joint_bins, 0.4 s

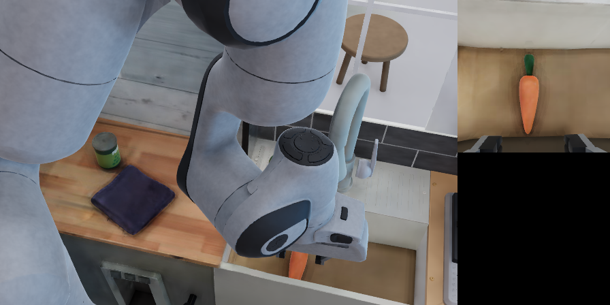R joints -47 34 -4 -153 -10 191 3, 249 -293 131, 4 -6 -100, 2 -100 7, 50. Camera -229 -294 949, 62 16 -77, 25 -97 0

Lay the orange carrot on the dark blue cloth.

127 128 128 128 126 128 130 169
